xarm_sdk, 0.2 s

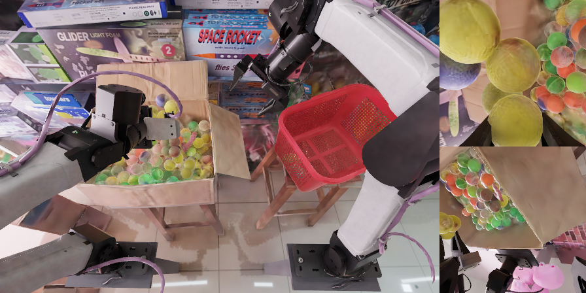R 334 -61 1052, -6 53 -84, -47 -76 -45, 89. L 321 204 989, 78 4 -62, -62 0 -79, 32. Camera -25 1 1421, 52 1 -85, 1 -100 -1
right.set_servo_cartesian([334.5, -60.6, 1051.9, -152.1, 17.1, -22.9])
right.set_gripper_position(841)
left.set_servo_cartesian([321.4, 203.5, 988.7, -128.2, 1.2, -88.2])
left.set_gripper_position(303)

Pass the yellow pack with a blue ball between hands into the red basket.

right.set_servo_cartesian([338.4, -18.2, 1050.2, -151.9, 26.0, -29.4])
right.set_gripper_position(850)
left.set_servo_cartesian([317.4, 171.9, 988.9, -124.9, 2.4, -98.0])
left.set_gripper_position(0)
